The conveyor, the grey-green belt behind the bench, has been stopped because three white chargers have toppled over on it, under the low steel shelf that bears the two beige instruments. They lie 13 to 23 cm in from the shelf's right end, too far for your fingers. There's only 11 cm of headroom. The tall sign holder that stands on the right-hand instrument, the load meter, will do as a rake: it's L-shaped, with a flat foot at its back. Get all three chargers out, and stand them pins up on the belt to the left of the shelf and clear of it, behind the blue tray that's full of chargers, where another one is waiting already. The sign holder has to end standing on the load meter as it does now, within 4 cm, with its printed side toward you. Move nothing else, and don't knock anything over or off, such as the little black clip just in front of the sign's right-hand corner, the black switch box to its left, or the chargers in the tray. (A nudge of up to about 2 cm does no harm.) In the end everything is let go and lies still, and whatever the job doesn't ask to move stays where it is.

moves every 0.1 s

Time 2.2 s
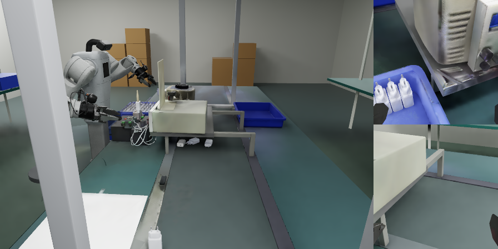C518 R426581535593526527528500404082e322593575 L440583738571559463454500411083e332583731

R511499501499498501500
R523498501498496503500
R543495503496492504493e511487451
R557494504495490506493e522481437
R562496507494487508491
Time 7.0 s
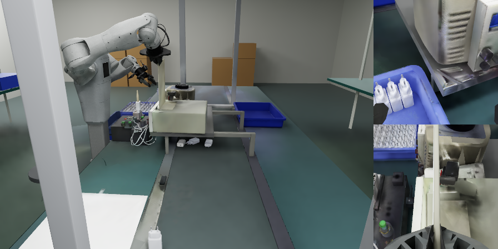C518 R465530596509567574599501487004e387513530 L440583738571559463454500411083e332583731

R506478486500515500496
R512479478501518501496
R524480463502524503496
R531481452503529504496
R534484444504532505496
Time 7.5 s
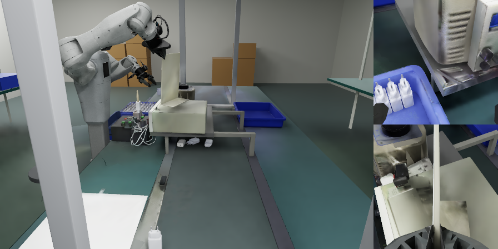C518 R476521579534566566585508448004e382512529 L440583738571559463454500411083e332583731

R532487442505532506496
R530494440508530506496
R526500440510528505496
R522510438512526506496
R518515437512524507496
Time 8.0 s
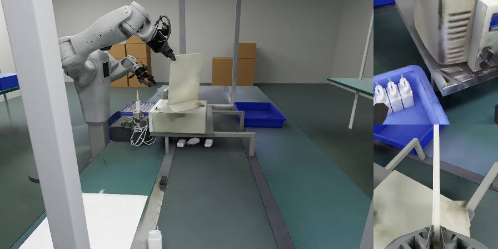C518 R490522549557561554547529417004e380512528 L440583738571559463454500411083e332583731

R517520437513523507496
R515522438514523506496
R510533442515522505496
R506542448516521505496
R498552460518518504496
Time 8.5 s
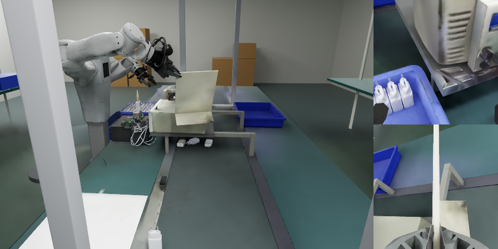C518 R496538520572554545510556417004e378516527 L440583738571559463454500411083e332583731

R493558470518516502496
R488562482517513500496
R486560491516510499496
R485561495517509499496
R484563494517510499496
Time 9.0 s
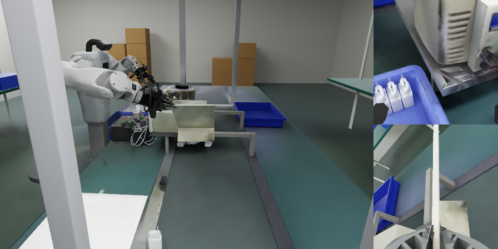C518 R490569511582540542494578438004e368533522 L440583738571559463454500411083e332583731

R483564493516510499496
R483564494516509499496
R485562496516507499496
R485562496516506499496
R487559499515503499496
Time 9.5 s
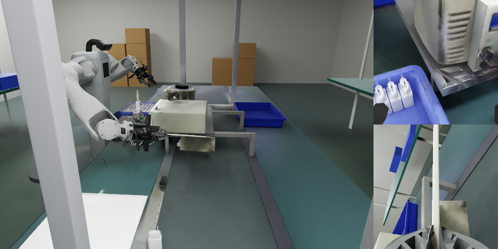C518 R484597509590521539493594466004e372538523 L440583738571559463454500411083e332583731

R486559500514502499496e541528509
R488556502514501499496e534544512
R488550501515501498496
R491539503510500498496
R493529501506500500496
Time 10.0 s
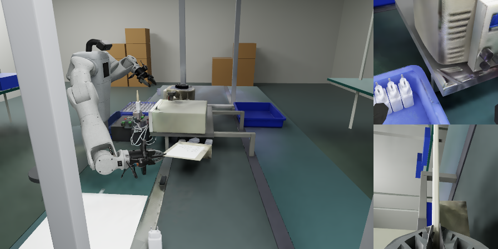C518 R479619510591508541496599488004e388557529 L440583738571559463454500411083e332583731

R497511499503500500496
R499503500e495507500
R500497499e494502498
R501495496
R501496498
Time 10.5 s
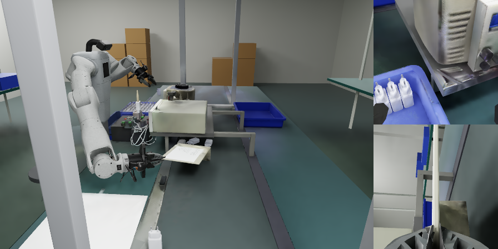C518 R479622510590508542496599489004e388561530 L440583738571559463454500411083e332583731

R501497500
R501498500
hold
hold
hold
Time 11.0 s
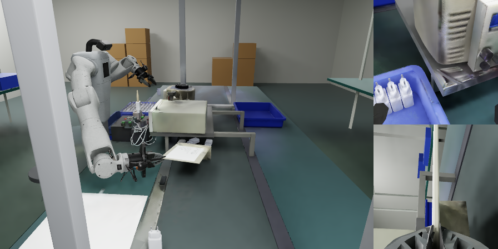C518 R479621510591508542496599490004e389562531 L440583738571559463454500411083e332583731

hold
R508502510501499499496
R516504519502498499496
R522507533504496499496
R523508538504494498496
R520510548505493498496e505516510
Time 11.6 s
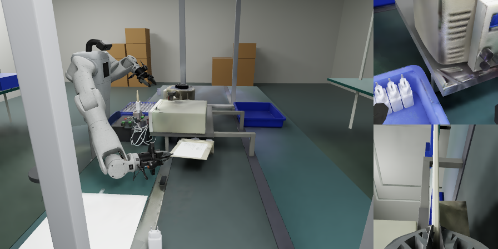C518 R487624524587504549498600494004e393565534 L440583738571559463454500411083e332583731

R516511553505492499496e500512506
R515502552505495498496
R514501555503495499496
R512499558503495499496
R513498558502495499496
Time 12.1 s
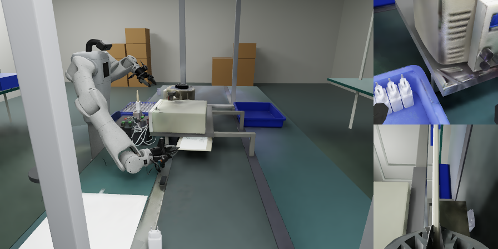C518 R494627552582501557500600499004e394566535 L440583738571559463454500411083e332583731

R512499555502496500496
R511500553502497500496e499506503
R508503550503498499496e498512505
R505504545505499499496
R502506535504499500496
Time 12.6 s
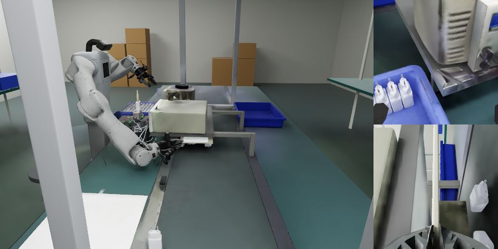C518 R498629574580498560501600503004e395568537 L440583738571559463454500411083e332583731

R502505527
R502506516497500500496
R501506513492500501496
R498501494493501501496
R496495479497501500496
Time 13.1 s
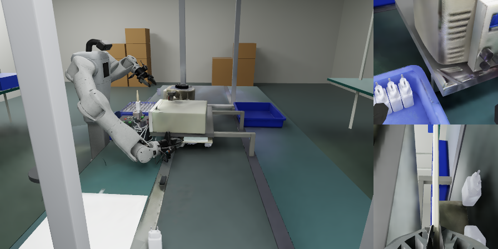C518 R498631580580502560500600497004e395568536 L440583738571559463454500411083e332583731

R495494466497502500496e486496490
R494494463497502500496e484496490
R494493458497503500496
R494492458496502501496
R494489456494503501496
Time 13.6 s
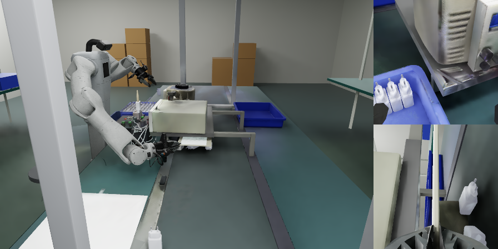C518 R494627560582506557499600491004e388564531 L440583738571559463454500411083e332583731

R494486454492503500496
R493485456491503501496
R493483456491504501496
R491479457489506502496e472480487
R490478460488507502496e468478487
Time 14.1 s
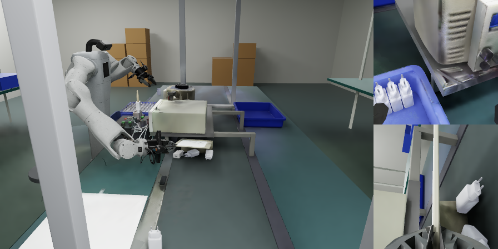C518 R490619538585518549494596474004e377553525 L440583738571559463454500411083e332583731

R486475463489511502496
R481478467489515503496
R477480477491520503496
R475483486493522503496
R477486501495522504496
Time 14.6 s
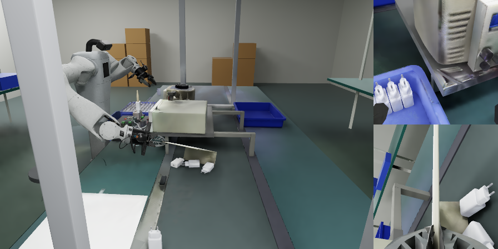C518 R480609523595530512477589462004e358539522 L440583738571559463454500411083e332583731

R480489509495522504496
R483489519496521505496
R485489522497522505496
R487487522496522505496
R487488523496521505496
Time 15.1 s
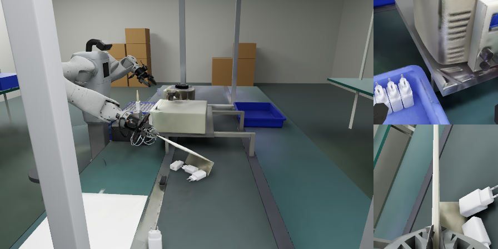C518 R471604528587538469453582469004e353535522 L440583738571559463454500411083e332583731

R491491520498515503496
R495493516499510502496
R498495507499505501496
R501497504
R501498500
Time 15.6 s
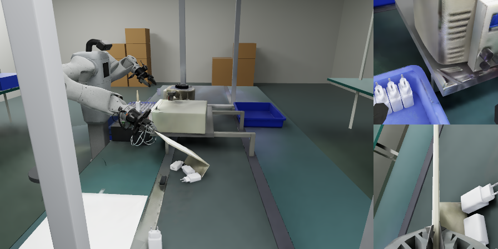C518 R468603533581540457446580474004e358539522 L440583738571559463454500411083e332583731

R501498499
R501498499
R501498499
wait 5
R504490502499500501496
R508480505
R515466503498495502496
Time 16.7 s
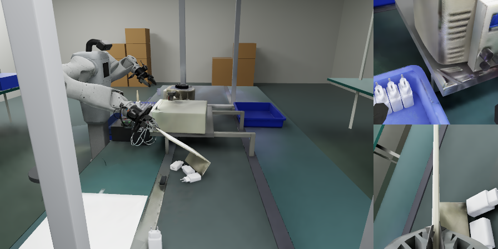C518 R471597534581541458445579472004e357538522 L440583738571559463454500411083e332583731

R517460498497491503496
R520448484495485503496
R522443477495479504496
R522436470494477503496
R523435472494477503496
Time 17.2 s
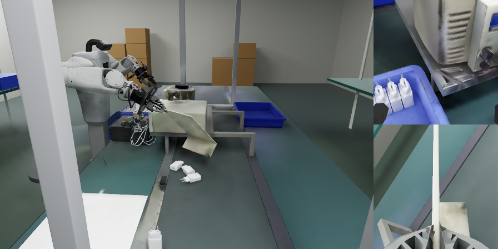C518 R481572527587547485453570446004e348532523 L440583738571559463454500411083e332583731

R523435481492474504496e510499498
R525433489490471503496e528506494
R524437502488469503496
R523439511488468502496
R520441524488471496496
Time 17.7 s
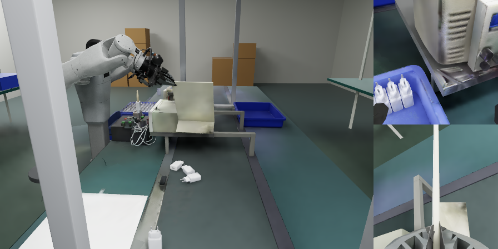C518 R492542528581554522489552415004e365536522 L440583738571559463454500411083e332583731

R512463515494484496496
R503485505498491503496e503460503
R505476512492480505496e512407519
R499461532484467503496e518396527
R488446538476458500496e521388536
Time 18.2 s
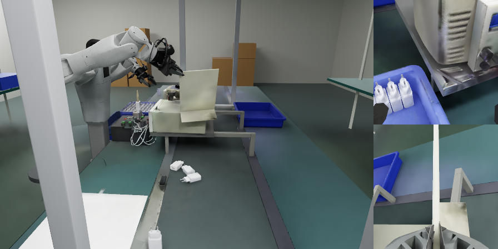C518 R500535544574553542515548413004e375525524 L440583738571559463454500411083e332583731

R467443539470456497496e507398535
R450445543467455494496e495412534
R438457553469453493496e488430528
R433473560472452493496e487449522
R437492561479455494496e491470514
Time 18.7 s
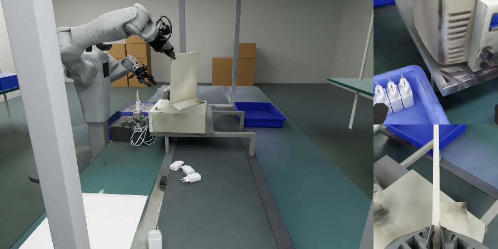C518 R484520569549562561571513430004e377503532 L440583738571559463454500411083e332583731

R450505558487461495496e498488507
R466512550494469495496
R471513548497471495496
R476515539497474497496
R482516530498478498496
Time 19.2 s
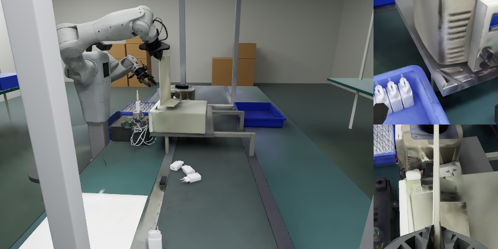C518 R467526592517567572598499478004e379499534 L440583738571559463454500411083e332583731

R492517517499484500496
R498517509500488501496
R502513503501495501496
R501510502
R501506501
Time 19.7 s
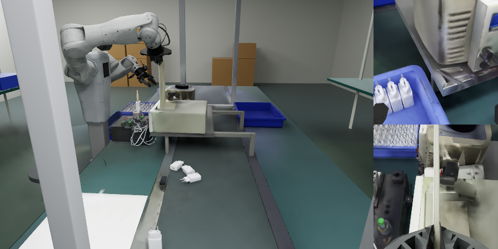C518 R466531595507567574600499492004e384500536 L440583738571559463454500411083e332583731

R500505501
R500504500
R500504500
R500504500
R500504500
R500504500
R500503500
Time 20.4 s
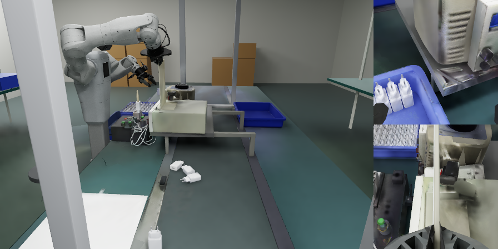C518 R466532596507567574600499492004e384500535 L440583738571559463454500411083e333583732

R500502500
R500502500
R500502500
R500502500500500500520 L511501503
R500502500500500500520 L523502505
R500494492500503500529 L542503509500500500492
R500485484500507500517 L556504511500501500492e535486537
R502480470500513499525 L562503512500501499490e542482538
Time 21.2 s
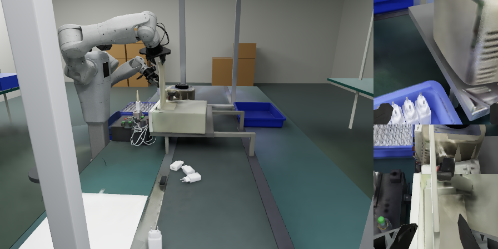C518 R466529591511568573599501485040e382501534 L459585742572559463455499411075e345580742

R503480460500517499518 L562505512501501501494
R510491454497514494515 L562503512501498502493
R515501453493509489507 L562501512500496504500
R522514448488502485500 L555500511500488509500
R527521443484498482500 L549499511501480514500
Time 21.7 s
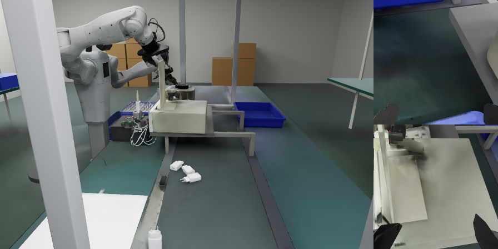C518 R473531566534573560594479472058e375504531 L487588749569566472467495406067e368570754

R529527441482497485500 L546496507501477515500e535411534
R528528441482497487500 L545508513502470523500e548350529
R528533444481497488500e511511497 L548514518503462527500e574314502
R527538446481497490500e512514496 L551515533505451530500e598317473
R525546457482497492500 L551519545508443532500e610341450
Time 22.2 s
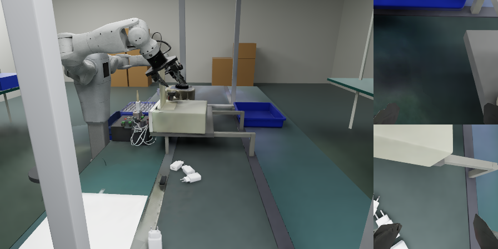C518 R488548536548580535587452491058e380509530 L502585747564574481485487402067e382538761

R523554463482497494500 L554521544510440531500e621372430
R516564477482496498500 L549520531510447527500e615407426
R513569486482496500500 L543519515510456523500e604439427
R508571500482495502500e510517497 L532517499508470517500e579466441
R505572506481495504500e513518498 L520514489505485510500e550486460
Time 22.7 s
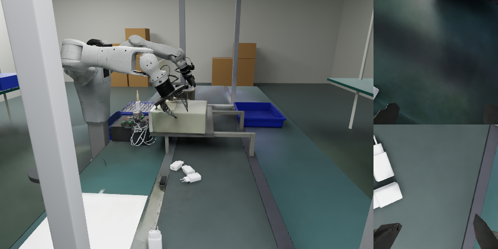C518 R496582526549587508585450515058e386514529 L516589758544589516539498408067e409509746

R504572514483494505500 L507509491503498504500
R503571515483494507500 L499503502
R502572513482494510500
R502573513482493512500e546519521
R502564510484494513500e544525523
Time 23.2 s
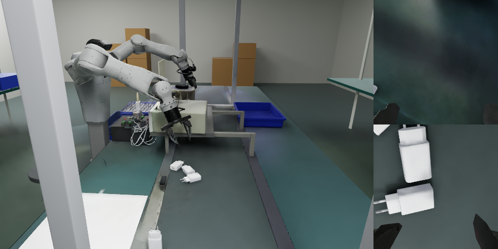C518 R498617532536592483589473538058e403520536 L517590757542589518540500408067e413509742

R501556510488495513500
R504536506492496508500
R502524503495497506500
R501510500497499503500
R501503501
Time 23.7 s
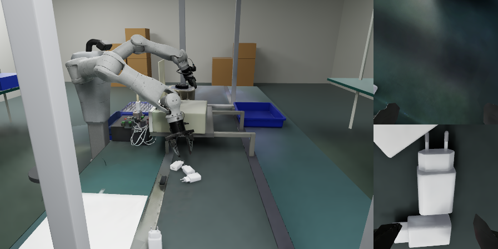C518 R498632534526593474589488545058e415528545 L517590757542589518540500408067e413509742

hold
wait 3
R504509496
R507519491500501499500
R508529488
R509533487501502500500
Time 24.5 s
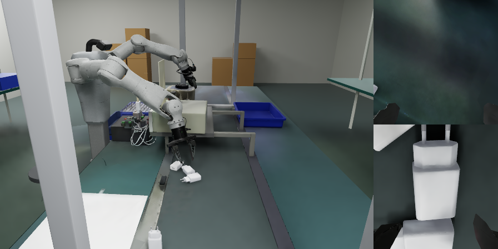C518 R502640530526593474589487544058e418534548 L517590757541589518540500408067e413509742

R508531490
R506526492
R505521495
R504517495
R503509498500500500460
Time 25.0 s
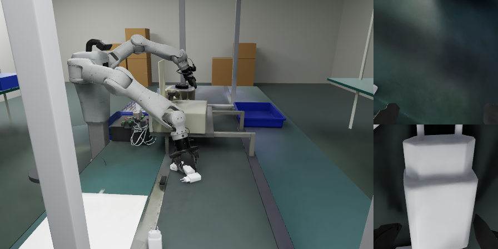C518 R504651527526593474590487543052e422545553 L517590757541589518540500408067e413509742

R501503500500500500460
R501500501500500500460
R501500501500500500461
R500500501501500500461
R500500501501500500461
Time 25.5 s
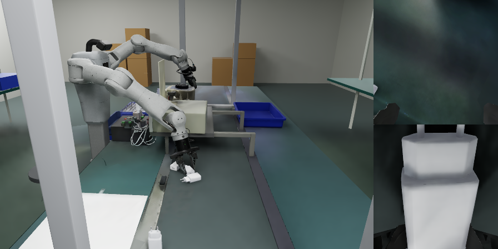C518 R505651527525593474590488543040e422545554 L517590757541589518540500408067e413509742

hold
hold
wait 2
R500486500 L501488497500500497500
R500473500 L501476493500500495500
R501451498500503490490 L501455485499500492500
